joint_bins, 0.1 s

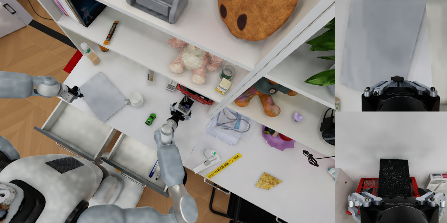R joints -27 40 -38 95 -99 10 -43, 634 -253 71, 82 -3 -57, 4 100 0, 101. L joints 117 28 -43 -116 -27 26 27, 378 341 75, 21 0 -98, -97 9 -21, 0. Camera 317 -306 1167, 21 11 -97, 49 -87 0

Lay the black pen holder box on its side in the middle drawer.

129 130 128 124 128 128 130 255 128 128 128 128 128 128 128 0
